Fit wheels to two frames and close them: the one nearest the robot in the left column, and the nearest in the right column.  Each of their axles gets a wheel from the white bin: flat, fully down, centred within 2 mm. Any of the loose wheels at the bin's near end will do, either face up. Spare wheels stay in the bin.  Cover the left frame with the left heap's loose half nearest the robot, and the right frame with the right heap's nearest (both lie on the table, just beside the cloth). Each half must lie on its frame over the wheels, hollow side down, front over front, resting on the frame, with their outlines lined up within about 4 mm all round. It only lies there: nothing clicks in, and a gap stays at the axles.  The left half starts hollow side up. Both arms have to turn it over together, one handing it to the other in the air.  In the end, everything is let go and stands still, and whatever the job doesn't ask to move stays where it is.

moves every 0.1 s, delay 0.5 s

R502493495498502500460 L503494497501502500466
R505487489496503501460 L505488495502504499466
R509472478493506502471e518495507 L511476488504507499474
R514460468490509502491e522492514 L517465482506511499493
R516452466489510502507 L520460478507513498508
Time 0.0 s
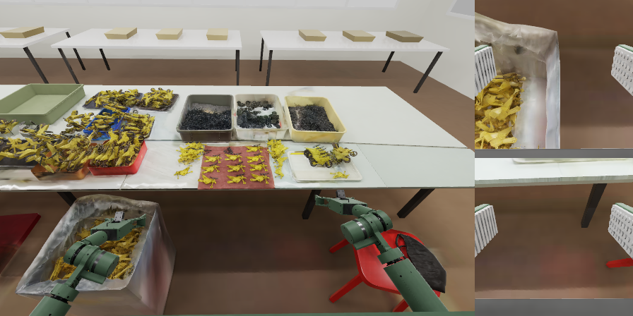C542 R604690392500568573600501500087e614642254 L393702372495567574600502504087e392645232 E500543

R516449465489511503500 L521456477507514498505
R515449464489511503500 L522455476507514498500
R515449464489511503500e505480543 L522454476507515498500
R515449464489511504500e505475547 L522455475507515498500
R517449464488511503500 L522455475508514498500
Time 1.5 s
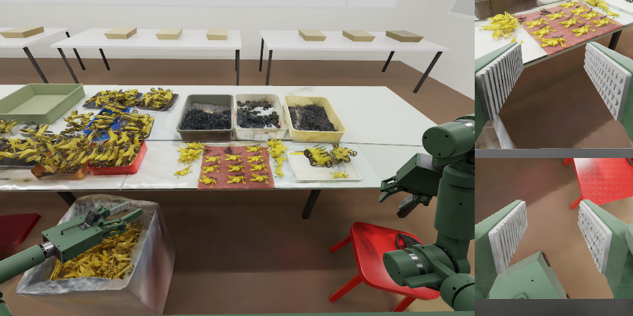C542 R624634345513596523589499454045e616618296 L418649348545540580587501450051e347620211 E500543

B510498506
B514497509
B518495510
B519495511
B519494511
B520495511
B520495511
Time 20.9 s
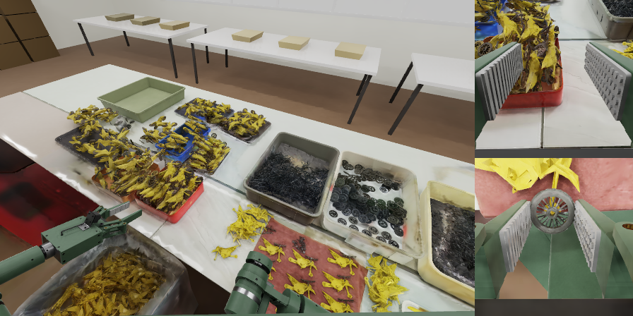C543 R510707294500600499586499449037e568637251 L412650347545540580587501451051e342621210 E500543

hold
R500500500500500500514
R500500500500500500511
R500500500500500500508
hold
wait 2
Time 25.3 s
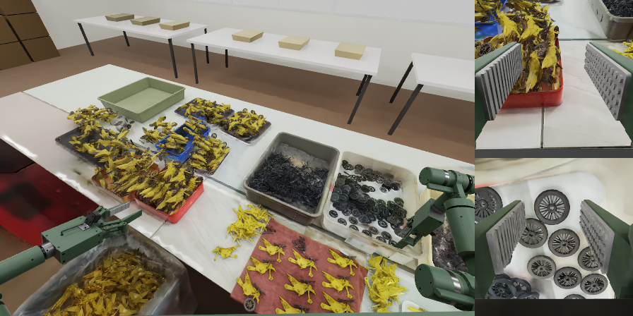C543 R662702348499600500438499422047e627627283 L412650347545540580587501451051e342621210 E500543

R500506501
R500512502500499500500
R500512501
R500511500
R500509500
R500508500
R500505500
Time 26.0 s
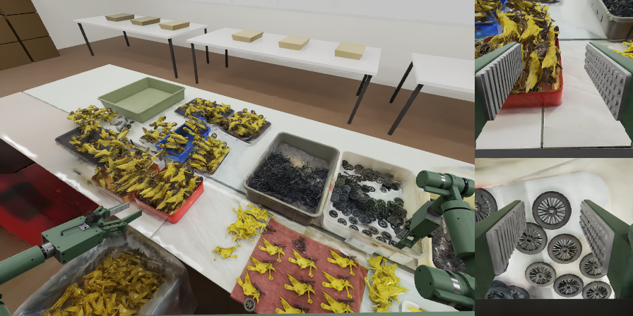C543 R662706348499600500438499421047e627627282 L412650347545540580587501451051e342621210 E500543

hold
hold
hold
R500500500500499500495
R500500500500499500495
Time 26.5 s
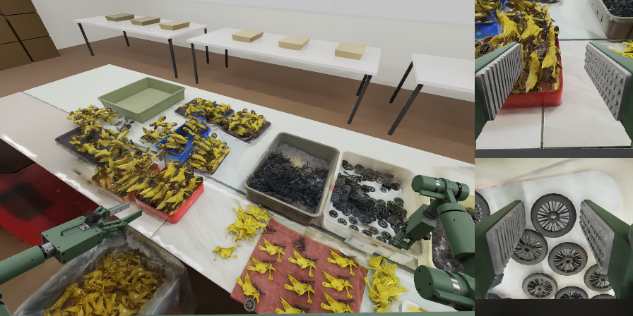C543 R662711348499600500438499421047e627628282 L412650347545540580587501451051e342621210 E500543

R500500500500500500495
R499499499500500500495
R499499499500500500495
R500500500500500500495
R500500500500500500495
R500500500500500500495
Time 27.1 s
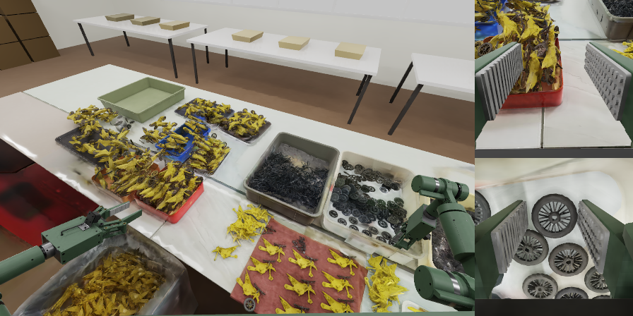C543 R662711349499600500439499421043e627628282 L412650347545540580587501451051e342621210 E500543

R500500500500500500495
R500492500499500500507
R500483500
R500464501
R500450501
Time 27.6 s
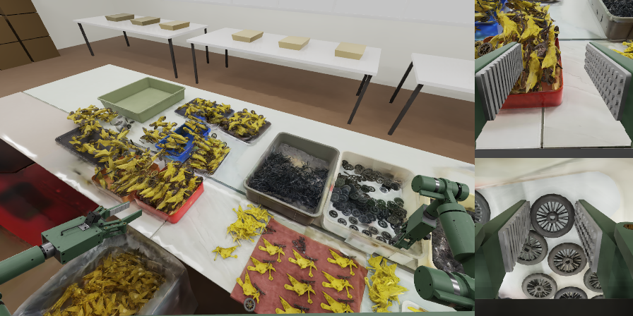C543 R662710348499600500439499421037e627628282 L412650347545540580587501451051e342621210 E500543

R493444501
R485443499
R466461495501498500500
R449478492501496500500
R441492489501495500500
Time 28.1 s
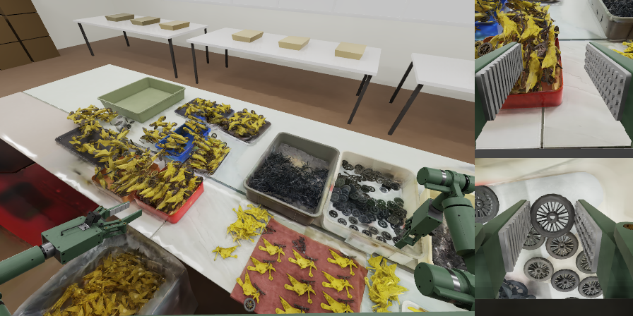C543 R661699348499600498439498421037e627627284 L412650347545540580587501451051e342621210 E500543

R439498489501495500500
R438501488500496500500
R438502489500496500500
R438504488500496500500
R439505488500496500500
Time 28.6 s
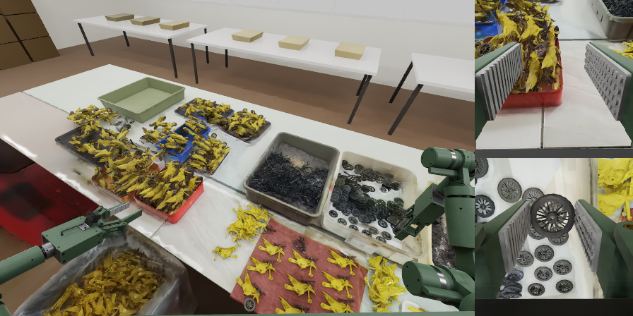C543 R644679344499600499442499418037e619628285 L412650347545540580587501451051e342621210 E500543

R439507488500495500500
R439508487500495500500e457505482
R439509487500496501500e457503481
R438509487500496501500
R438509487500496500500
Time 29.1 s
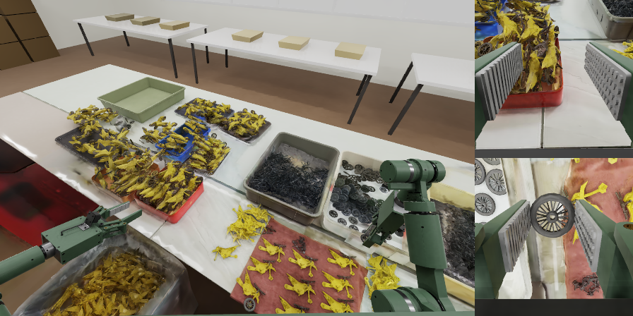C543 R612680337499600499448499414037e599635278 L412650347545540580587501451051e342621210 E500543

R439510487500496500500
R439510487500496500500
R439509487500496500500
R439509487499496501500
R439509487499496501500
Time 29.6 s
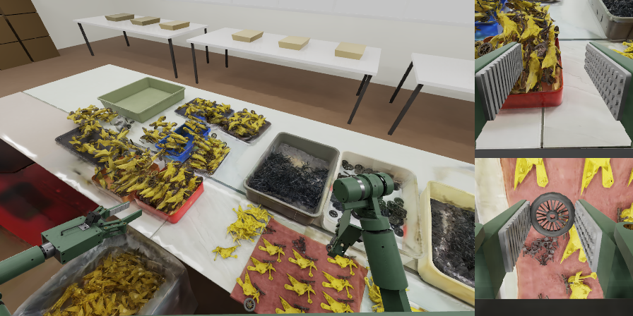C543 R579684330499600499455499411037e579637268 L412650347545540580587501451051e342621210 E500543

R440508487500496500500e485494493
R440508487500496500500e489494497
R442509487500495500500
R440509487500495500500
R443508488500496500500
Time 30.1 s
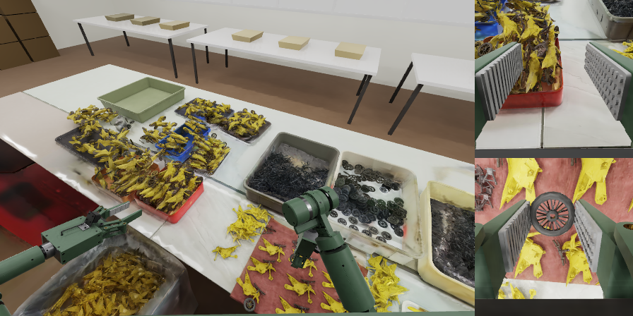C543 R547690323499600499462499408037e564634259 L412650347545540580587501451051e342621210 E500543

R446507489500497500500e487487510
R464512492e498494512
R483518498501498499500
R493518499
R499516499
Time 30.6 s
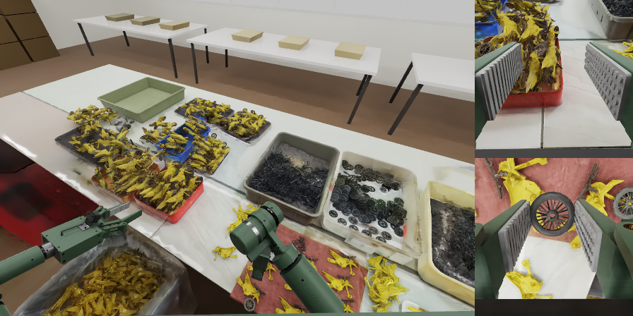C543 R515695315499600499469499405037e554629256 L412650347545540580587501451051e342621210 E500543

R501509500e510504508
R500502500e508503508
R501500502
hold
hold
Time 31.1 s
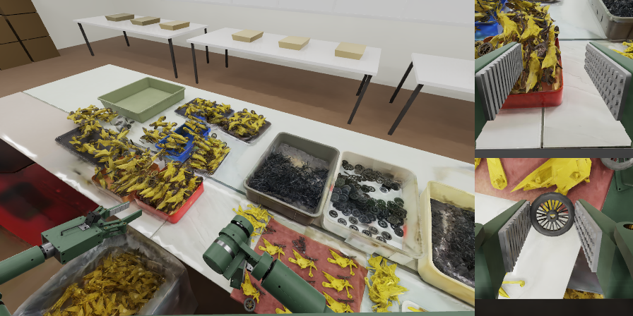C543 R501703312499600499472499404037e552626259 L412650347545540580587501451051e342621210 E500543

R499502502
R498505504
R499506503
R500505501e510502511
R500505500e512503512
R502506502
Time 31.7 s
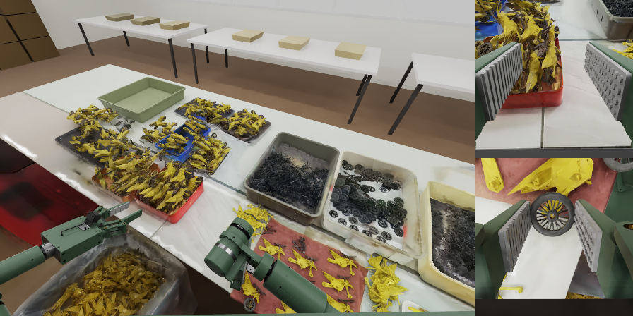C543 R501704312500600499472499404037e554627261 L412650347545540580587501451051e342621210 E500543

R501503500
hold
hold
hold
R500500500500500500514
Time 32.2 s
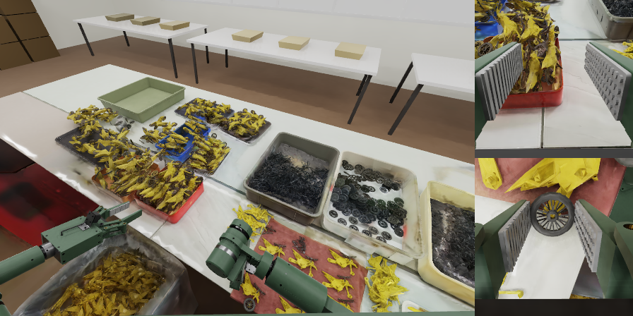C543 R501707313499600499472499404037e557627264 L412650347545540580587501451051e342621210 E500543

R500500500500500500510
R500500500500500500507
hold
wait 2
R500491500
R500483500
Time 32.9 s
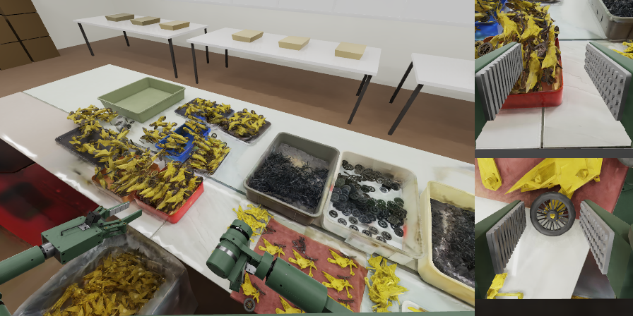C543 R501708313499600499472499404047e557627264 L412650347545540580587501451051e342621210 E500543

R516476505500496501500
R532472509500492501500e526509514
R547482513500488500500e538513516
R559490516500485499500
R562493516500485500500
R561493516501485500500
R562493516501485500500
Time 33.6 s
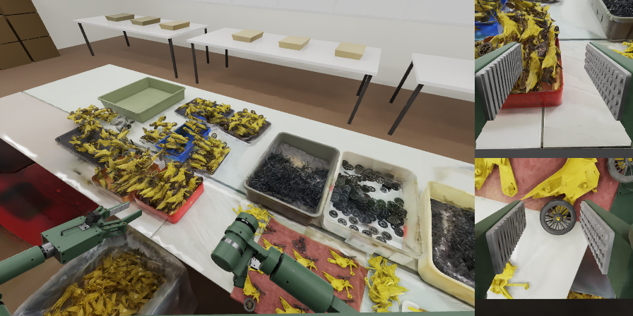C543 R506699314499600499476499403047e560629265 L412650347545540580587501451051e342621210 E500543

R562492516500485500500
R562492516500485500500
R562492516500485500500e538501503
R562492515500485500500e537499502
R561493515500485500500
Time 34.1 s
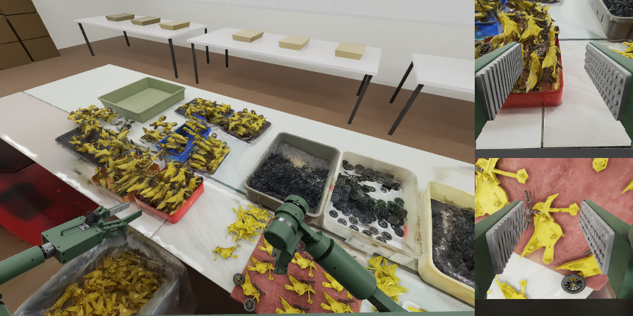C543 R536694322500600499505499400047e582635272 L412650347545540580587501451051e342621210 E500543

R562492515500485500500
R563492516500485500500
R563492516501486500500
R563492515501486500500
R562492515500485500500
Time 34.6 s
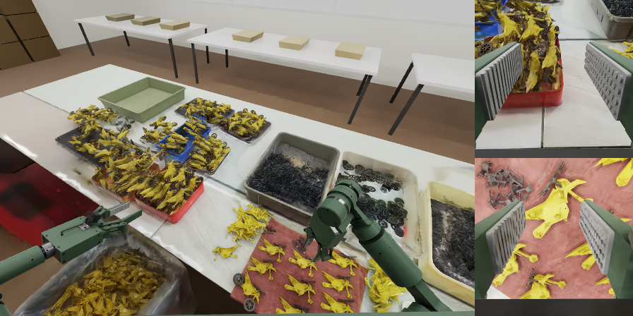C543 R569690331500600498534498406047e604635275 L412650347545540580587501451051e342621210 E500543

R562492515500485499500e531484502
R563491515500485499500e528483502
R562491515500485500500
R562492516500486500500
R562492515500486500500
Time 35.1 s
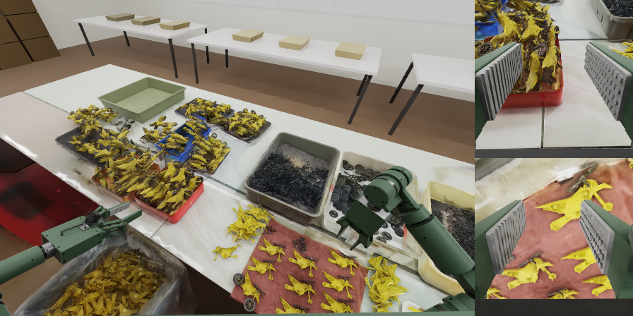C543 R602686340499600498560499420047e627629278 L412650347545540580587501451051e342621210 E500543

R555508513500487500500
R549525511500488500500
R527542505500493500500
R508552501
R500541498
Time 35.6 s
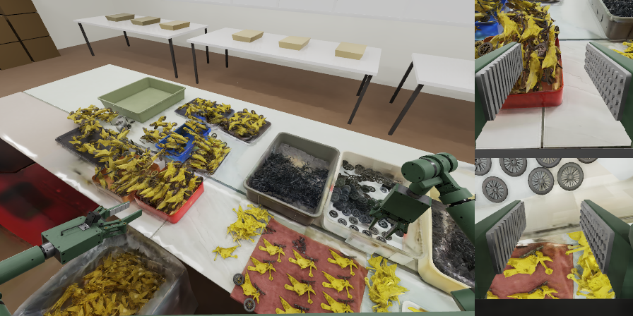C543 R635682349500600498581499441047e641620279 L412650347545540580587501451051e342621210 E500543

R500525498
R500511499
R500503499
hold
hold
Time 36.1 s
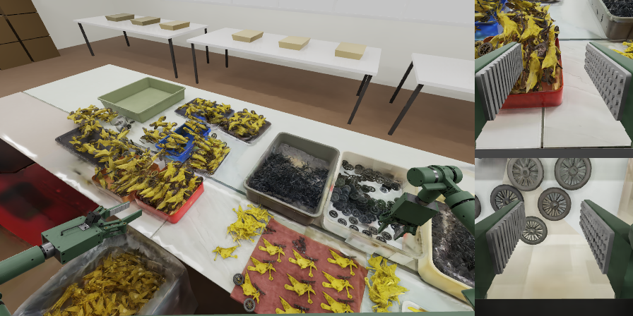C543 R650700353500600499588499453047e645617279 L412650347545540580587501451051e342621210 E500543

R499505500
R499510500
R500511500
R500510500
R500508500
R500507500
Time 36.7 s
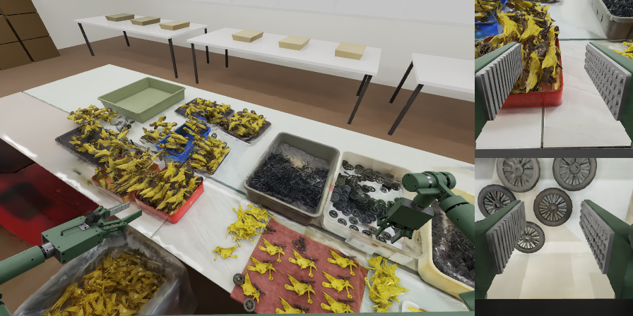C543 R650705353500600499588499453047e644618279 L412650347545540580587501451051e342621210 E500543

R500504500
hold
hold
hold
R500500500500500500495
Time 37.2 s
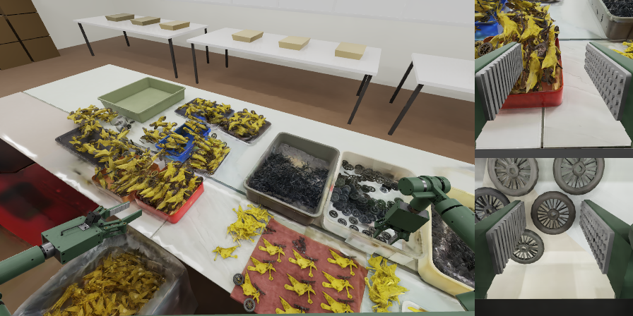C543 R650710353500600499588499453047e642619279 L412650347545540580587501451051e342621210 E500543

R500500500500500500495
R500500500500500500495
R500500500500500500495
R500500500500500500495
R500500499500500500495
R500500499500500500495
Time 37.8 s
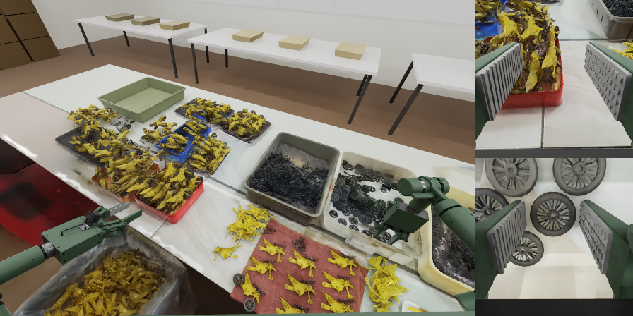C543 R650710353500600499588499453041e642619279 L412650347545540580587501451051e342621210 E500543

R500500500500501500495
R501500499500501500495
R501492499500500500507
R500483499
R500464501
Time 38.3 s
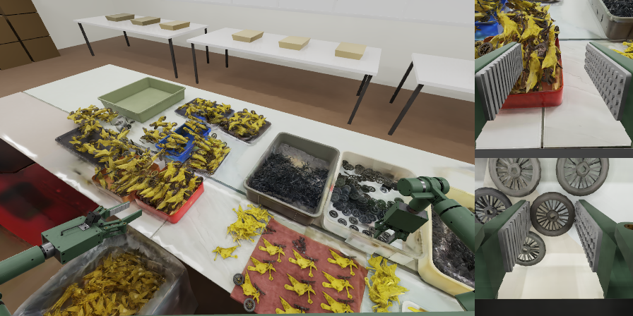C543 R650710353500600499588499453038e642619279 L412650347545540580587501451051e342621210 E500543

R500448501
R493443495501502500500
R485443489501504500500
R470463477501511500500
R456482467501519500500
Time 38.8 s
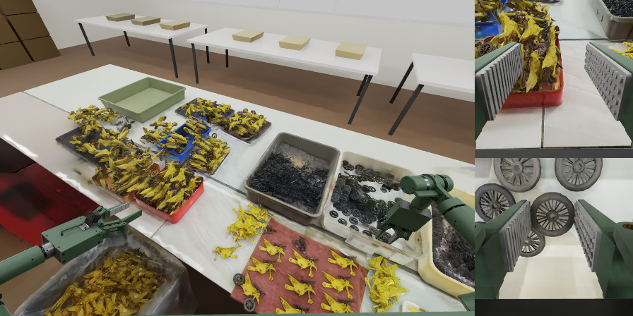C543 R650705352500600498588499453037e644619278 L412650347545540580587501451051e342621210 E500543

R450495462500519500500
R450502461500518500500
R450507461500517500500
R450509461500517500500
R450512461500517501500
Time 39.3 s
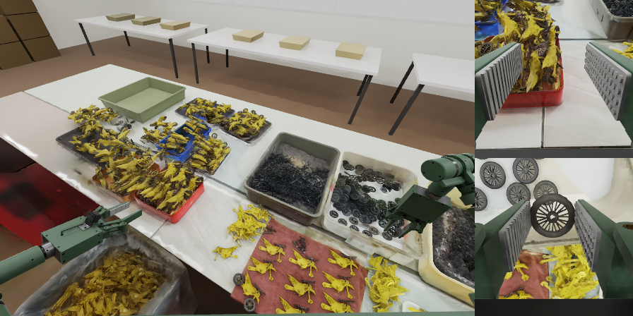C543 R638679342500600499578499438037e645620274 L412650347545540580587501451051e342621210 E500543

R450514461500516501500
R449514460500516500500e460524472
R449513460500517500500e457522470
R449513460499517501500
R449514460499516501500
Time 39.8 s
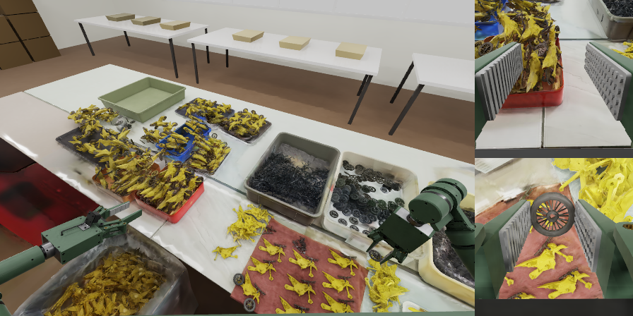C543 R614682323500600499555499417037e636632263 L412650347545540580587501451051e342621210 E500543

R449514460500516501500
R450513460500517501500
R452512461500516500500
R454512463500515500500
R468516474499510501500e478496469
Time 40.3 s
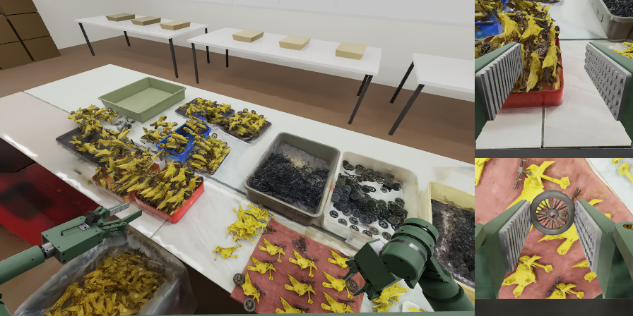C543 R589689302500600499526499403037e617643247 L412650347545540580587501451051e342621210 E500543

R483519485499505501500e490496477
R493519493
R499518497
R501510499
R501502499
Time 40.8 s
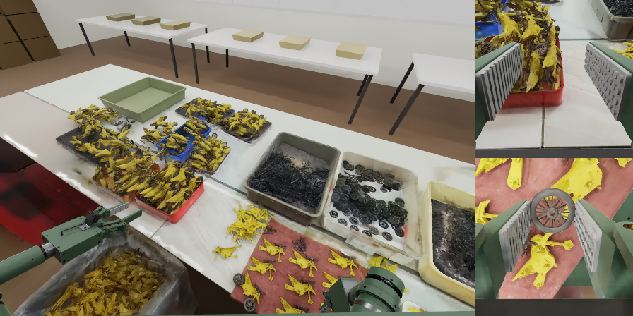C543 R565696282500600500496500400037e602644228 L412650347545540580587501451051e342621210 E500543

hold
hold
R500503499
R500506498
R500506498
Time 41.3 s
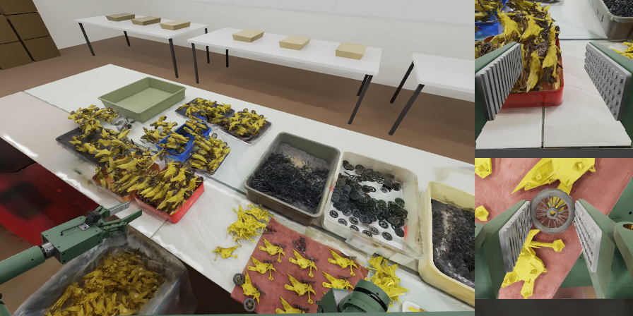C543 R562704279499600500493500400037e601643221 L412650347545540580587501451051e342621210 E500543

R500506499
R500506500
R500506500
R500503500
hold
hold
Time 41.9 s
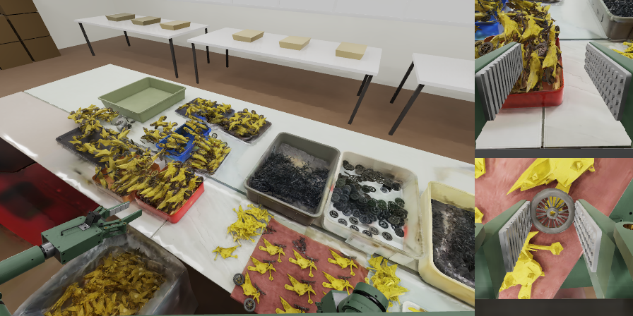C543 R561706279499600500493500400037e602643220 L412650347545540580587501451051e342621210 E500543

hold
R501500500500500500514
R501500500500500500510
R500500500500500499507
hold
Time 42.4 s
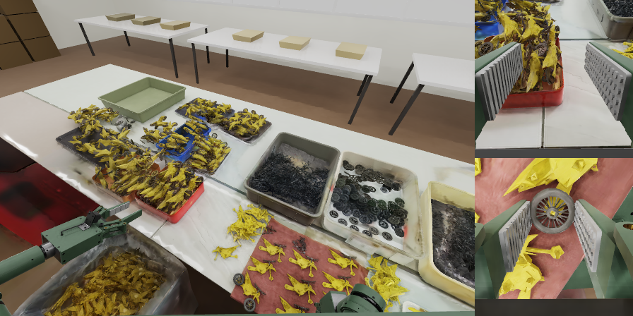C543 R561708279499600500493500400037e602643220 L412650347545540580587501451051e342621210 E500543

hold
hold
R500491500
R500483500
R510476512500496501500
